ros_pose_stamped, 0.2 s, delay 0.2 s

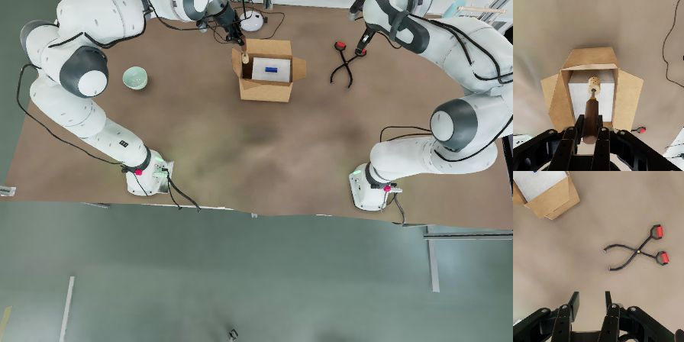R 448 -385 340, 1 0 -100, 87 -49 1, 40. L 460 95 323, 1 -43 -90, 100 -1 2, 22. Camera -317 -10 1201, 26 1 -97, 6 -100 1
right_pose: {position: {x: 0.4478, y: -0.3855, z: 0.3403}, orientation: {x: 0.862, y: 0.507, z: 0.003, w: 0.004}}
right_gripper: {position: 0.0400}
left_pose: {position: {x: 0.4598, y: 0.0949, z: 0.3229}, orientation: {x: 0.695, y: 0.684, z: -0.149, w: 0.161}}
left_gripper: {position: 0.0222}

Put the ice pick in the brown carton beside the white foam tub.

right_pose: {position: {x: 0.4479, y: -0.3855, z: 0.3402}, orientation: {x: 0.862, y: 0.507, z: 0.003, w: 0.004}}
right_gripper: {position: 0.0405}
left_pose: {position: {x: 0.4581, y: 0.0899, z: 0.3100}, orientation: {x: 0.692, y: 0.685, z: -0.157, w: 0.166}}
left_gripper: {position: 0.0002}
